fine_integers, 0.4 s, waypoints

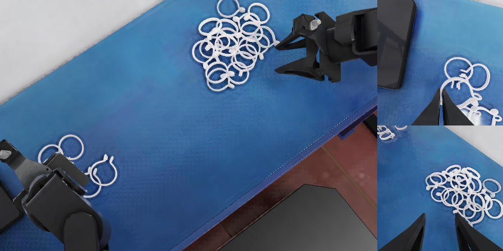R 502 -187 85, 49 59 -65, 77 -64 0, 40. L 575 256 45, 46 8 -88, 21 -98 2, 3. Base. Camera 328 142 885, 21 -15 -97, -59 -80 0
50242,-18661,8452,-23211,-10970,-10772,3965,57533,25630,4486,-29993,-3312,-7526,298,0,0,0

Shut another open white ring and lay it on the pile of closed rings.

50262,-18662,8470,-23213,-10976,-10789,4040,57558,25703,4657,-29987,-3298,-7574,0,0,0,1
